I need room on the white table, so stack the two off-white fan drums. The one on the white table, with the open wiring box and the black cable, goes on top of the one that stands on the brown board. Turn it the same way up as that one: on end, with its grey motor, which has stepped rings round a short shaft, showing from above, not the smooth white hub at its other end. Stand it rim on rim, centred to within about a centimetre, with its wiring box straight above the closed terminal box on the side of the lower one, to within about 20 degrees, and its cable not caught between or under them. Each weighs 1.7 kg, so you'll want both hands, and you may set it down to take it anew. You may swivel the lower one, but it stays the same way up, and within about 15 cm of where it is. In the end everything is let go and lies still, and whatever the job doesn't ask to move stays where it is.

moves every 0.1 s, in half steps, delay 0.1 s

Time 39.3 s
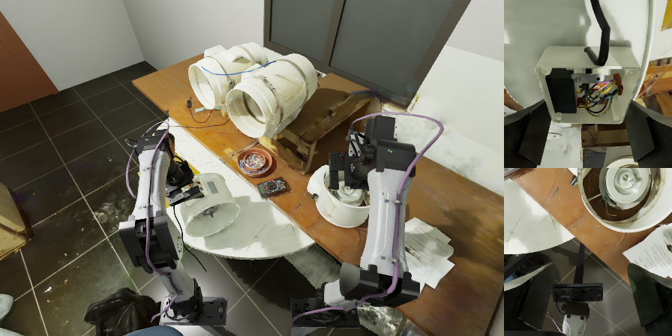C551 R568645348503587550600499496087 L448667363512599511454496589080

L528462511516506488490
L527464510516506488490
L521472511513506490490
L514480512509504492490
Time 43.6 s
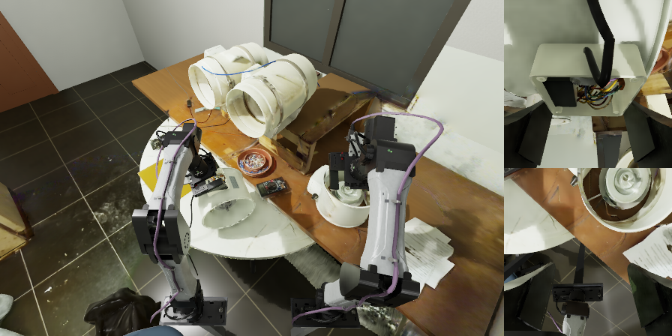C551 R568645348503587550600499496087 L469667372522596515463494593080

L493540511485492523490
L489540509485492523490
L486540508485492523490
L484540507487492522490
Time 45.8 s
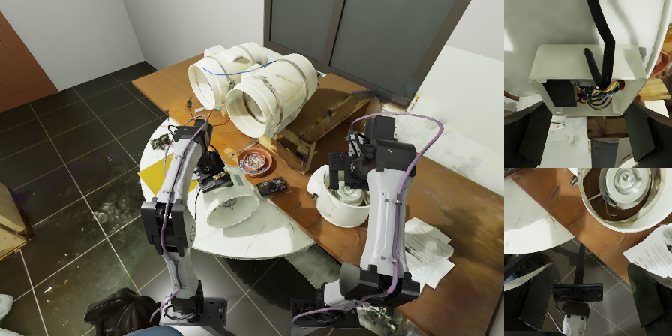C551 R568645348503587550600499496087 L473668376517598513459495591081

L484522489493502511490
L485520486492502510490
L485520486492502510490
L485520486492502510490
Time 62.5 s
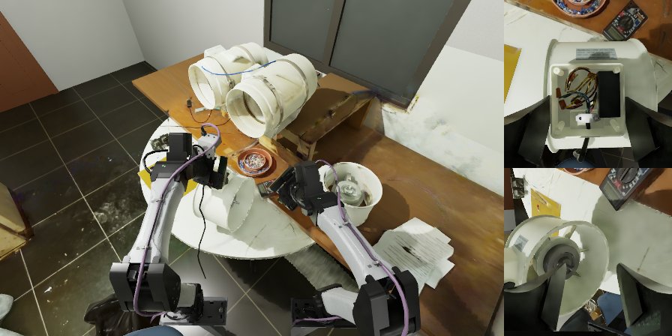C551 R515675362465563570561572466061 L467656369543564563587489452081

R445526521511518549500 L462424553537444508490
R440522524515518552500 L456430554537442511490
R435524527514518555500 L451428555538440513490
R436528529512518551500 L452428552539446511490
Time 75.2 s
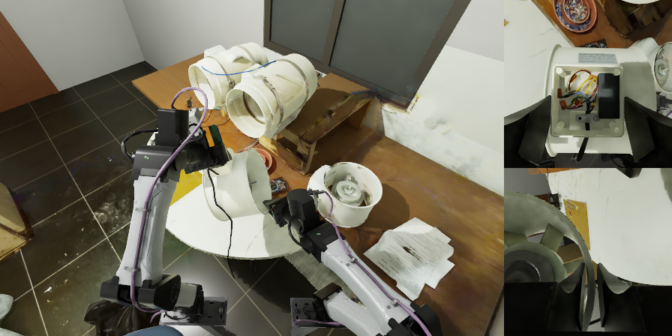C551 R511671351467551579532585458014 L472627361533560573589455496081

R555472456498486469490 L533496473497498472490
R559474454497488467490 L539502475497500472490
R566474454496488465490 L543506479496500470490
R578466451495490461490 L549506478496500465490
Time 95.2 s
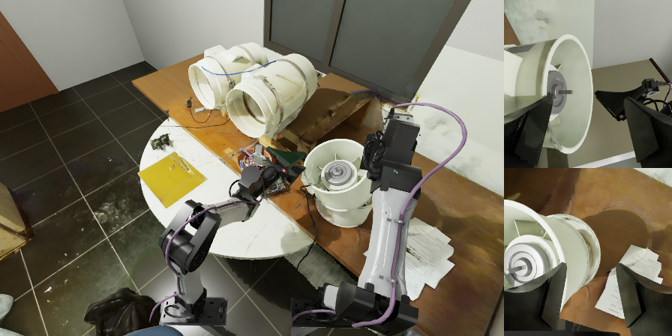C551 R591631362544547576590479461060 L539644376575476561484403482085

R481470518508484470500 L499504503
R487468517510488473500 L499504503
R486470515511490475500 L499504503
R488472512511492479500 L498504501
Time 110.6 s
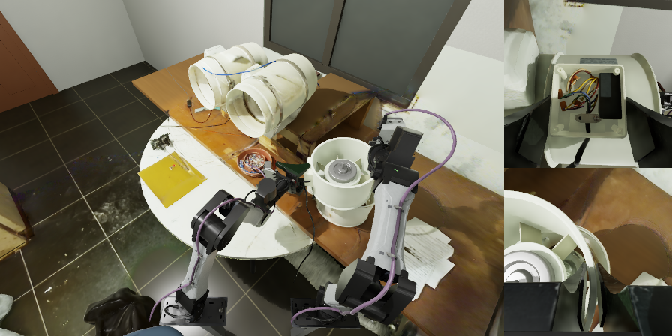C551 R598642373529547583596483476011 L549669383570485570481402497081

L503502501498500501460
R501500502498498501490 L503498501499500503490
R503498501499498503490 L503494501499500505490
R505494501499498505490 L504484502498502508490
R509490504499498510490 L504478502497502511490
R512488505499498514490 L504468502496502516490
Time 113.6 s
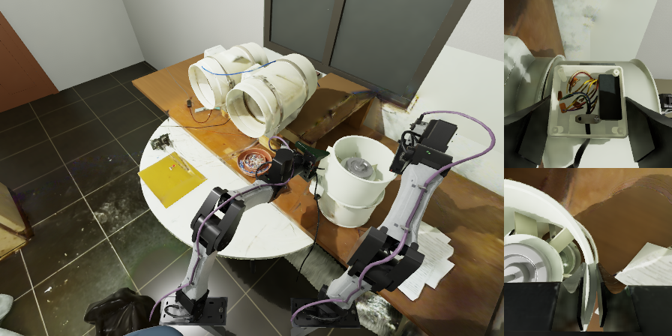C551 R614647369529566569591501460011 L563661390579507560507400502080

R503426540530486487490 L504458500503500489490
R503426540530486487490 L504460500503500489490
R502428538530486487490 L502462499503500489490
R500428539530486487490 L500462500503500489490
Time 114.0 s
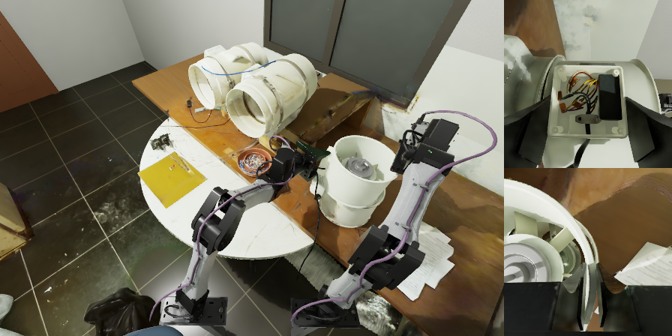C551 R615647369529567569592502460011 L563661390579507560507400502080

R500430535529488485490 L499462498503500489490
R498432536529490485490 L497462499503500489490
R497436534528490488490 L497462502506500490490
R493442535526490489490 L493462504508500490490
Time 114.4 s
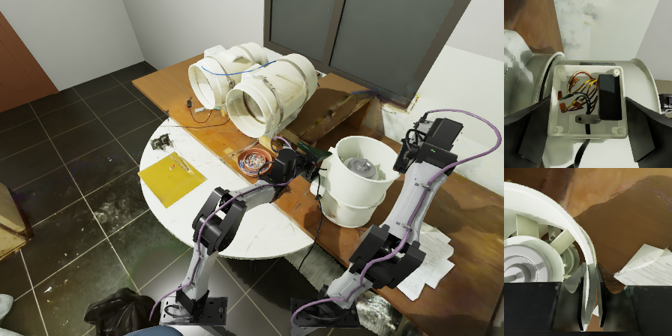C551 R616646369529566569592501460011 L565661389580508560506400505080

R491446536524490490490 L493462504509500492490
R492450530523492491490 L493462504510500494490
R494454525521494492490 L493466504510500494490
R493460520518496494490 L494470501510500494490
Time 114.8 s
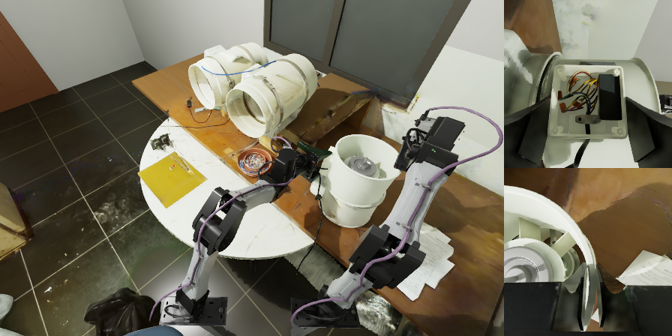C551 R616644371529562573593501462011 L565660389579507560505400505080

R495468515513498495490 L495474499509500495490
R495474508510500497490 L498478497508502498490
R498478504507502496490 L499482494506502499490
R499482503505502497490 L500484493
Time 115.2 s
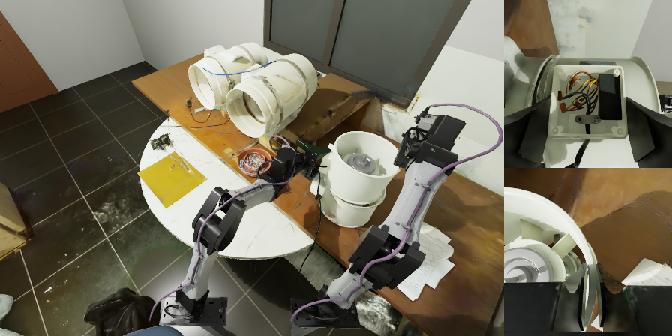C551 R616642373528559576594501465011 L564658390579504561503400503080

R501486502 L500488493
R501490502 L502492492
R503494501 L502494492
R503494501 L502496492
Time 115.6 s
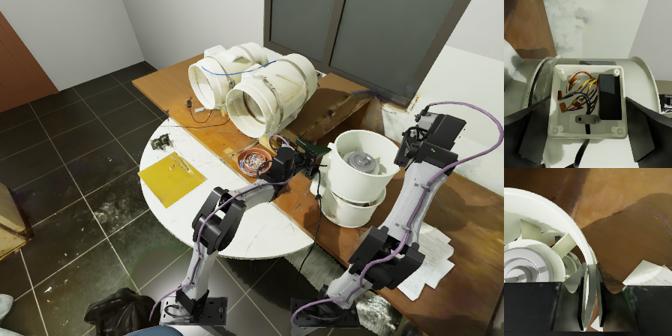C551 R615640373528558577594501465011 L564657391579503561502400502080

R503494501 L502496492
R503494501 L502496492
R503496501 L502498492
L500498493
L499500494
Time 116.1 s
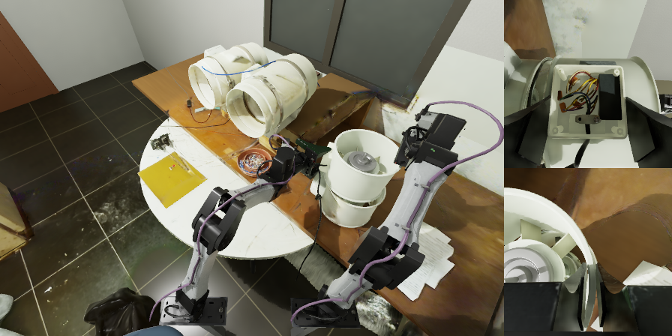C551 R615640374528557577594501465011 L563657391579502562502400501080

L500500496
L501502495
R503500498 L500502496
R504502500 L500504496
R504502500 L500504496
R504502500 L501506497
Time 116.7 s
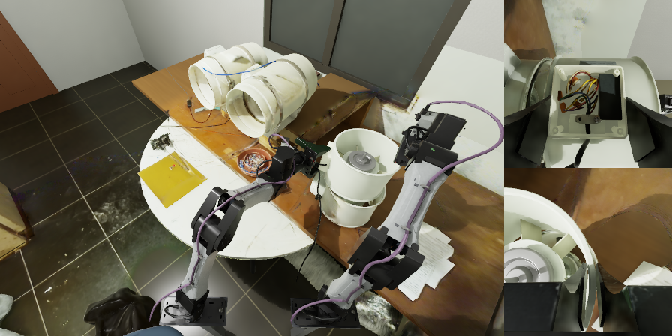C551 R615639374528557577594501465011 L563656391579502562502400501080

R506502499 L502506496
R506502499 L502506496
R504502500 L502506496
R507500500 L505506497499502498490
R511500498501502497490 L509508495
R515502498 L513510495
R520504498 L518512494
R524508497 L522516494
R525512499 L526518494
R527516498 L528522493
R527520498 L528526493
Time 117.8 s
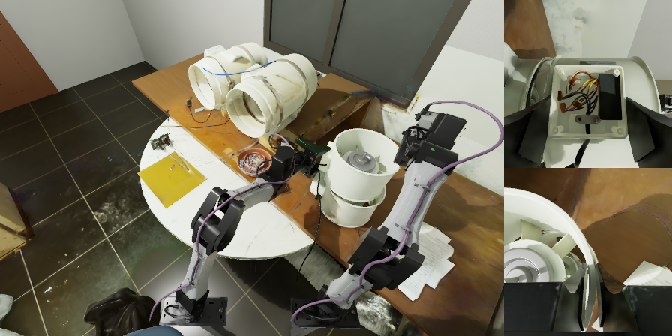C551 R615639373528557577594501465011 L563656391579502561502400501080

R525522499 L527528495
R523524500 L524530497
R523524503 L522530498
R521524504 L522530498
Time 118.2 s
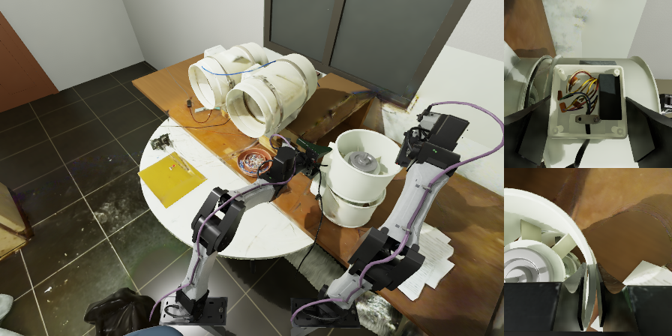C551 R616639373528557577594501465011 L564656390579502561502400501080

R521524504 L521530499
R521522504 L521530499
R521522504 L522530498
R519520505 L521528499
R516514507 L517524501
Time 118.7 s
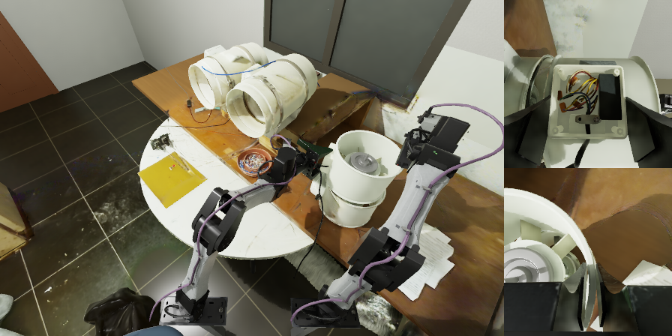C551 R617641372528557577594502465011 L565657390579503561503400501080

R511504510 L509512504
R505496513 L504502507
R504494514 L498498508
R503494512 L497496507
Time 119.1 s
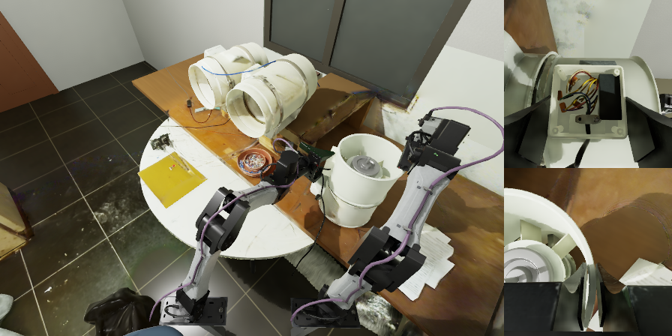C551 R618642371530558576593500464011 L567660389580503560502400503080

R503496512 L497496507
R502496511 L497496507
R502496511 L497496507
R503496510 L497496507
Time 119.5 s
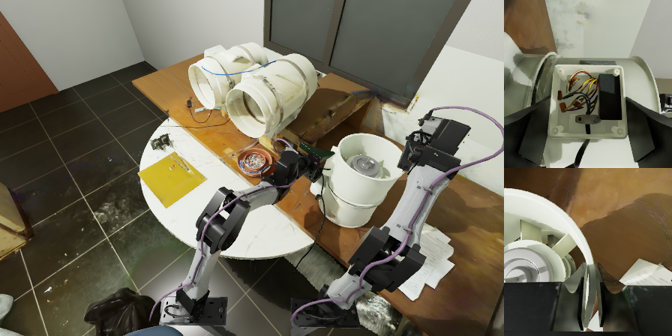C551 R619642371530558576593500464011 L567660389580502560501400502080

R503496510 L496498505
R503496510 L496498505
R503496510 L496498505
R503496510 L498498504
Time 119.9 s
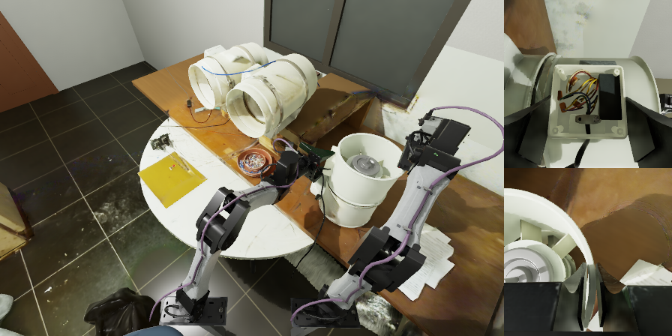C551 R619642372529557576593500464011 L567660389580502560501400502080

R502496508 L498498504
R502498508 L498500504
R504498507
R504498507
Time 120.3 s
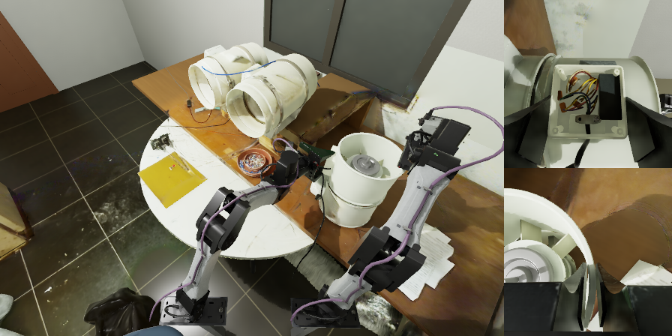C551 R619642372529557577593500464011 L567660389580502561501400502080

R504498507
R503498505
R504496502
R504496502
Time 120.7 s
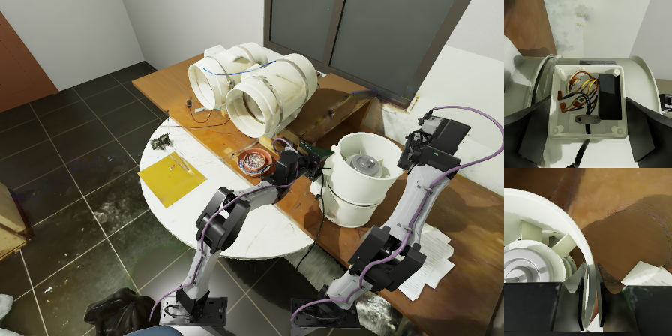C551 R619642372529557577594500465011 L567660390579502561501400501080

R504496502
R504496502
R504496502
R504496502
R503496501
R503494501
R503494501
R505498501 L502502499
R508500502 L504504500
R510504501 L506508499
R510508501 L506512499
R510510501 L505514497
R509512499 L505516497
R509514499 L505518497
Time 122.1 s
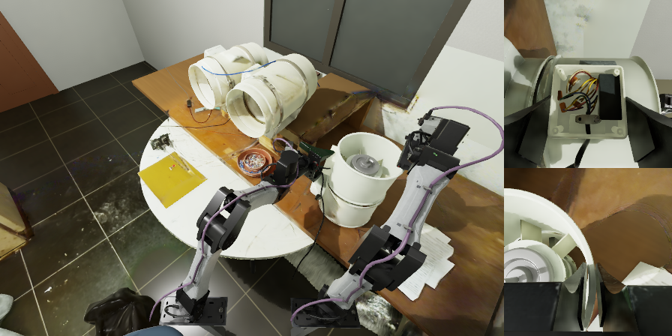C551 R619643373529557577594501465011 L567660390579502561501400501080

R508514498 L504518495
R508512498 L504516495
R507508496 L503514493
R507512496 L503518493
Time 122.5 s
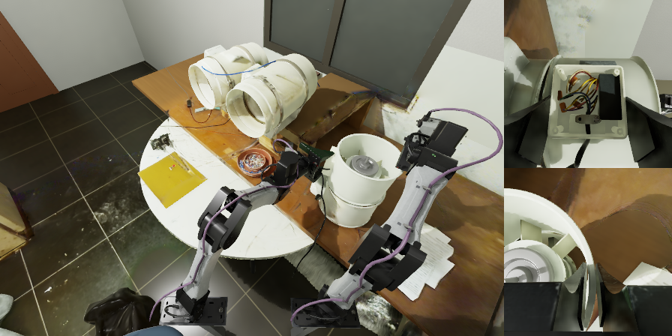C551 R619645373528557577594501465011 L567662391579502561502400501080

R506516494 L504520491
R507518491 L504524491
R506522490 L503528489
R505522488 L505528488
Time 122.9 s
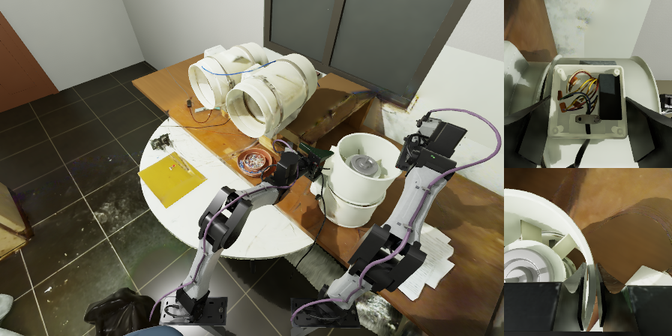C551 R619645374528555579594501466011 L567662391578501562501400500080

R506522487 L503528486496502500490
R506522487495502499490 L503526486494502501490
R506522487495502499490 L503526486494502501490
R506522487495502499490 L503526486494502501490
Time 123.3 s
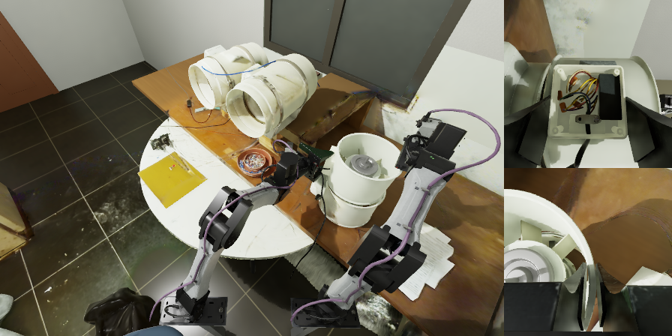C551 R619645374528554579594501466011 L567662391578500562501400499080

R506522487495504499490 L503526486494502501490
R505522488493502500490 L502526487494502501490
R504522491494502501490 L502526487494502501490
R504522491492502502490 L503524489494502501490
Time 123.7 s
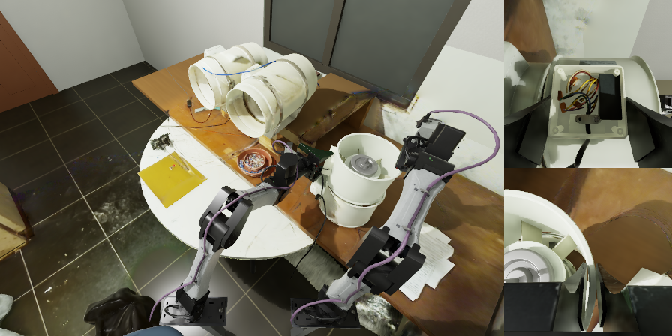C551 R619645374529553580594501466011 L567662391578499562500400499080

R504520491492502502490 L504522491495504503490
R504520491492502502490 L504522491495504503490
R504520491492502502490 L504522491493504504490
R504520491492502502490 L504522491493504504490
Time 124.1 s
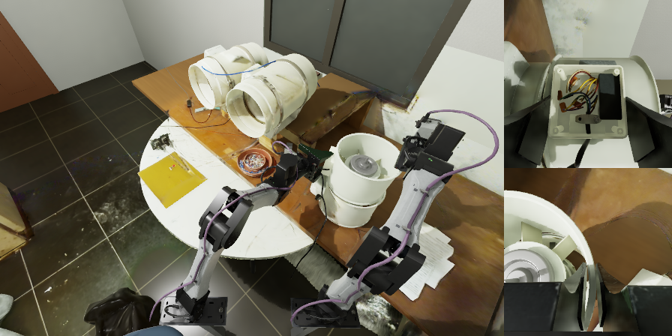C551 R619645375529553580594501466011 L567662391578499562500400499080

R503520489492502502490 L504520491493504504490
R501520490492502502490 L505520492493502504490
R503520489492502502490 L505520492493502504490
R503518489492502502490 L505520492493502504490
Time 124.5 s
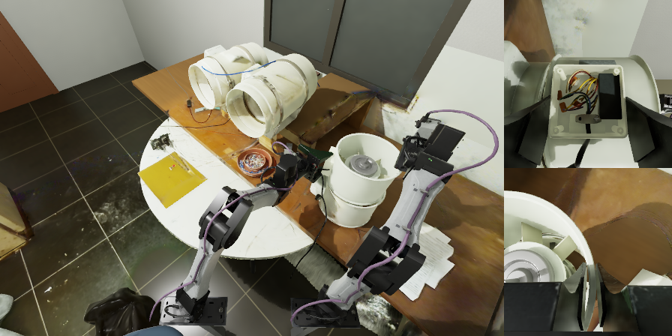C551 R619645375528552580594501466011 L567663391578499562499400499080

R501518490492502502490 L505520492493502504490
R502518492492502502490 L505518492495502503490
R502518492492502502490 L505518492493502504490
R502518492492502502490 L503518493494502506490
R502518492492502502490 L506518494494502506490
R502518492492502502490 L505518492494502506490
R502516492492502502490 L504518495494502506490
R502516492492502502490 L504518495494502506490
R502516492492502502490 L504518495494502506490
R502516492492502502490 L504518495496502505490
R500516493492502502490 L504518495496502505490
R502514492494502501490 L504518495496502505490
R500514493494502501490 L504516495496502505490
R500514493494502501490 L504516495496502505490
R500514493494502501490 L502516496495502503490
R500514493494502501490 L502516496495502503490
R500514493494502501490 L502516496495502503490
R500514493494502501490 L502516496495502503490
R500514493494502501490 L502514496495502503490
R500514493494502501490 L502516496495502503490
R500514493494502501490 L502514496495502503490
R500514493494502501490 L502514496495502503490
R500502493494502501490 L502506496495502503490
R500490493494502501490 L502498496495502503490
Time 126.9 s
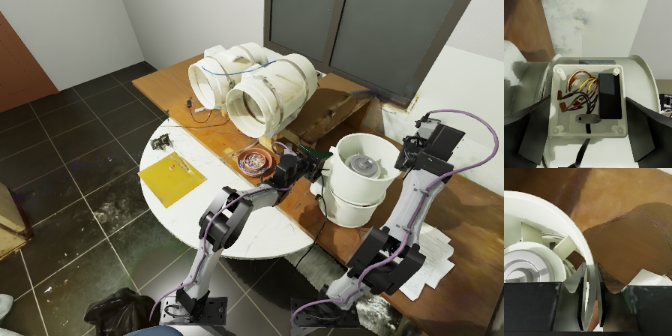C551 R619645375529553580594500466011 L567663391578498562499400499081

R500484493495502503490 L502492496496502505490
R500478496 L501486497
R500478496 L501486497
R500478496 L499486498
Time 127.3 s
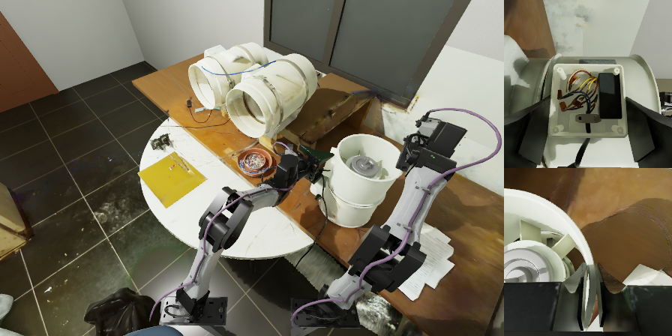C551 R619645373529556577594499466011 L568663390579500561500400500080

R498478497 L499486498
R496480498505500501490 L497486499
R496482500505498501490 L495490503
R496484500508498502490 L495490503
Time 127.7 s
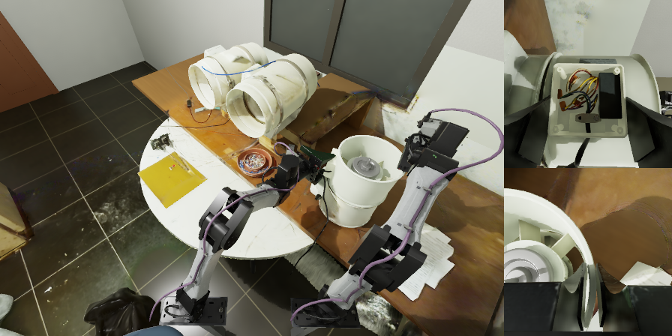C551 R620645372529557577594498465011 L568663389580500560500400501080

R496488500508498502490 L495494503
R494492501507498503490 L495496503
R494494501507500503490 L494500506
R494498501507500503490 L494502506
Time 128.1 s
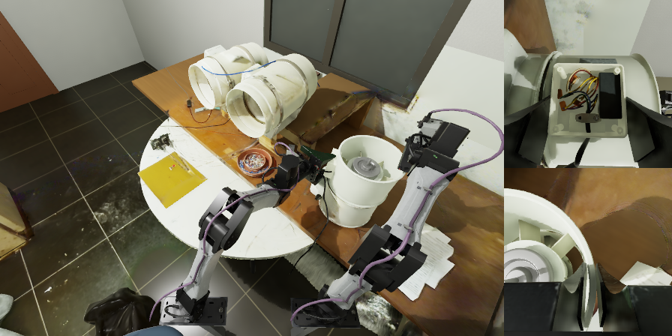C551 R620645372529557577594498465011 L568663388580500560500400501080

R494502501507500503490 L494506506
R494504501507500503490 L494508506
R495508503507498503490 L494512506
R493512504505498504490 L494514506
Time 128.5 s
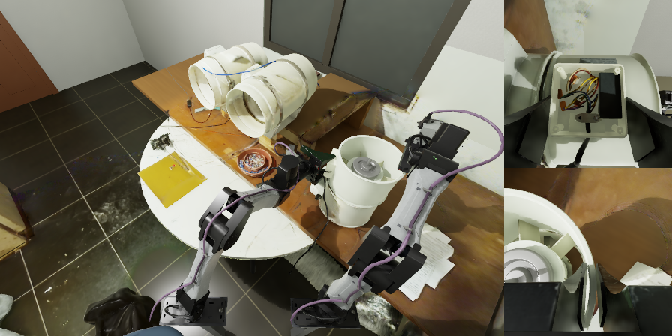C551 R620645372530556577594498465011 L568663388580500560500400500080

R493512504505498504490 L494514506
R493512504503500505490 L494514506
R493512504503500505490 L494514506
R493512504504500507490 L495514508
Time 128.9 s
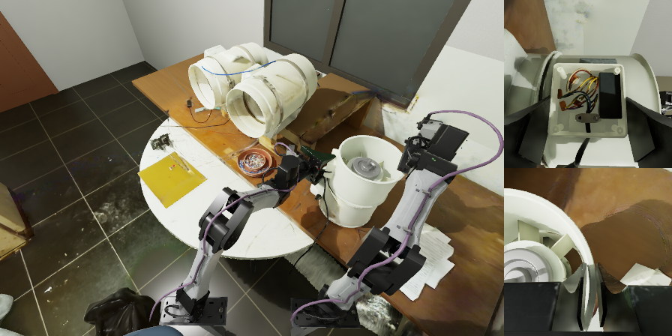C551 R620645372530555578594497465011 L568663388580500560500400500080

R493512504502500508490 L495514508
R493512504502500508490 L495514508
R493510504502500508490 L495514508
R493512504502500508490 L495514508
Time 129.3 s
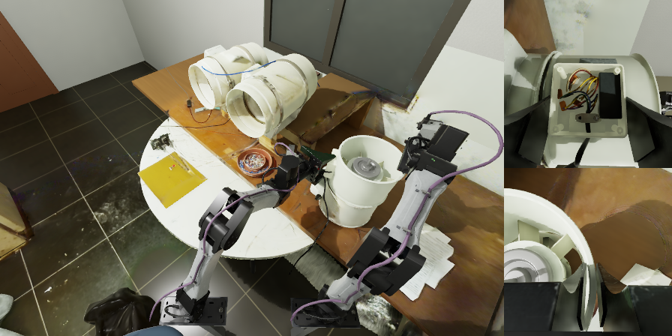C551 R620645372530555578594497465011 L568663388580500560500400500080

R493510504502500508490 L494514506
R495510503502500508490 L494514506
R493510504501500509490 L495514508
R493510504501500509490 L495514508
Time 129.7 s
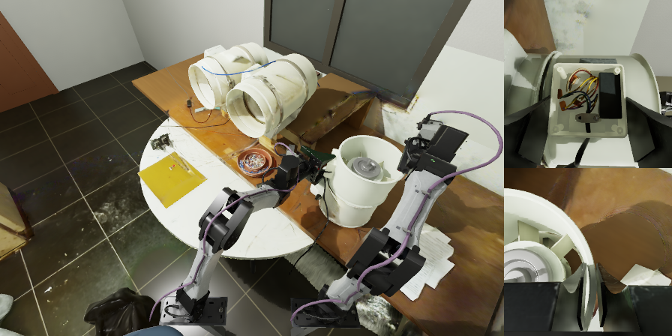C551 R620645372531554578594497465011 L568663388580500560500400500080

R493512504501500509490 L495514508
R497510502500500504490 L496514505498498501514
R500508500 L498512504498500501507
R500508500 L498512504498500501506
R498508501 L494508513
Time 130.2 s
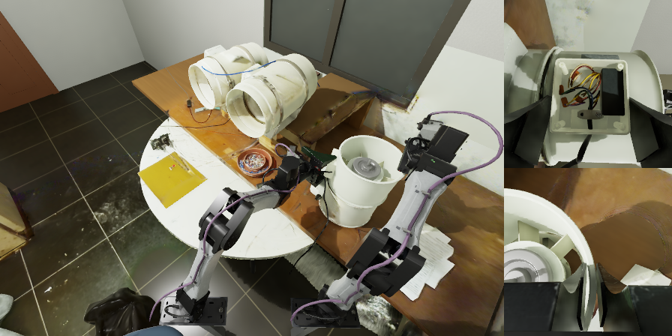C551 R620645372531554578594497465011 L569663387581500559500400501085

R498508501 L494508513
R498508501 L494508513
R498508501 L494508513
R498508501 L494508513
R498508501 L494506513
R498508501 L494506513
R498508501 L495506512
R498510501 L495506512
R498508501 L495506512
R498508501 L494506510
R498508501 L494506510
R498508501 L494504510
R498508501 L496506509
R498510501 L496506509
R498508501 L496506509
R498508501 L496504509
R498508501 L496504509
R498508501 L496504509
R498508501 L496504509
R498508501 L498504508
R498508501 L497504507
R498508501 L497504507
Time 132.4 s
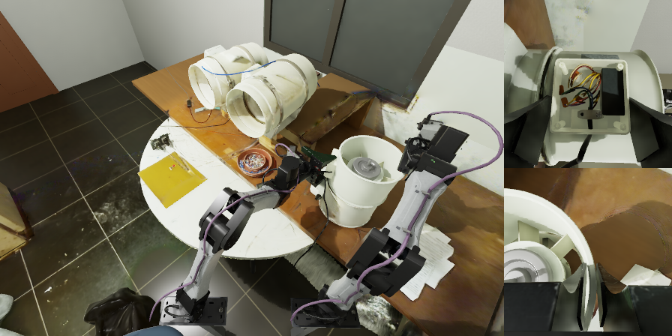C551 R620645372531554578594497465011 L569663387581500559499400500086

R498508501 L497504507
R498508501 L499504505
R498508501 L498504504
R498510501 L499504503
R498510501 L499504503
R498508501 L499504503
R498508501 L498504504
R498508501 L499504503
R498508501
R498508501
R498508501
R498508501 L498504501
R498508501 L495502503
R498508501 L492500502
R498508501 L486500504
R498508501 L480500502
R498508501 L466500506
R498508501 L452502510
R498508501 L430500504
R498508501 L413500498
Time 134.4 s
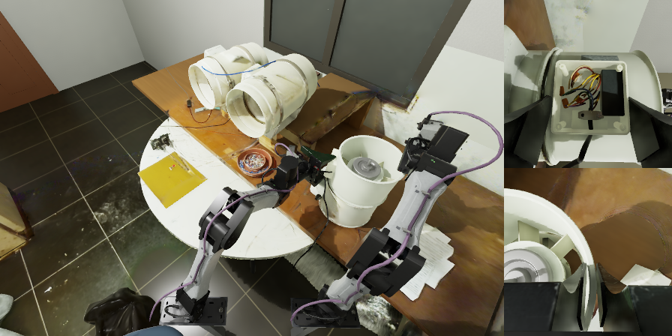C551 R620645372531554578594497465011 L567663387582499558499400500087

R498506501499500503540 L402500484
R498502501499500503540 L402498472
R495498503501498502533 L412490462
R479474515507490500500 L432434448513502490500
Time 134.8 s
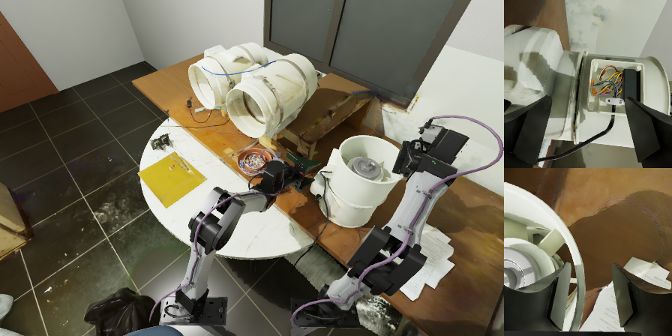C551 R624649369534559573592496460050 L554676386579511560507401509087

R470456520513486499500 L450382448524506481500
R469450523513484499500 L460370456529506478500
R466432518515484498500 L470378473529504478500
R464414510515484498500 L480394482527504479500
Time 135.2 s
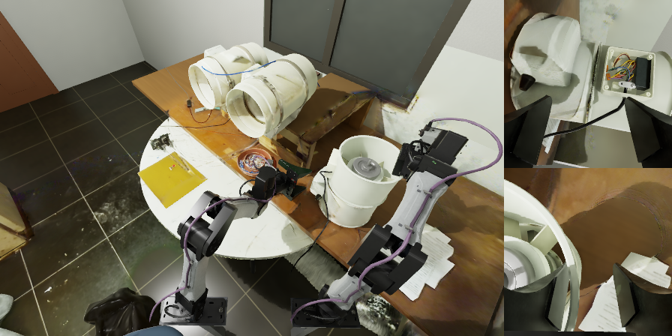C551 R624651368535561571591496459052 L547677380579515560509401513087

R461396500517484497500 L486396485527504479500
R458390492519484496500 L487394487527504479500
R456400489517484497500 L487394487527504479500
R454418497517482497500 L487392487527504479500
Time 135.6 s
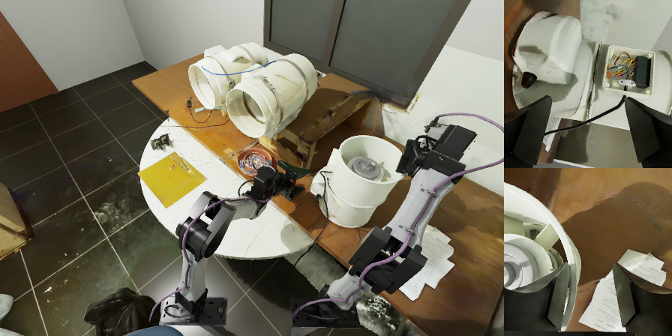C551 R624645366535561571591496458052 L547677380579515559509401513087

R454418497518482494500 L489396490527502479500
R456416496519482493500 L493408492525502483500
R454412493519482493500 L497436495520500486500
R454408490521482492500 L499468498511500491500
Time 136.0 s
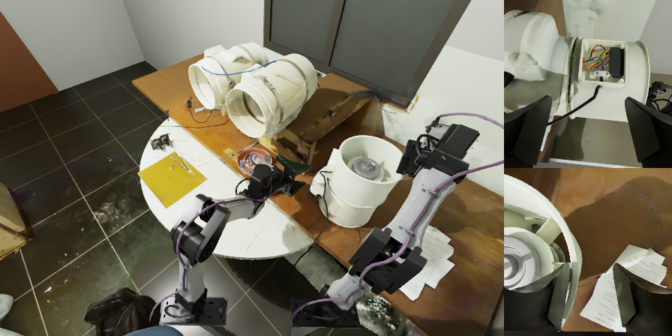C551 R623645364534563570591497458052 L545666379580505559503400504087

R455404487521484492500 L498492501504500495500
R455402487523484491500
R454400485522484489500 L499504503
R455400487523484488500 L501506502
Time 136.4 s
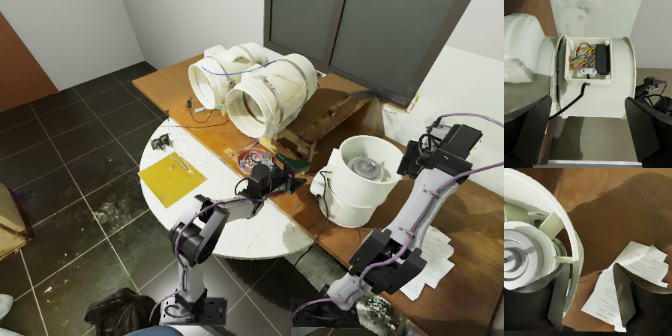C551 R621644362532564570591499459052 L545663378581500559500400500087

R458402492523484488500 L501508502
R460408496523486488500 L501508502
R462410499523486488500 L501508502
R463412501522486487500 L501508502
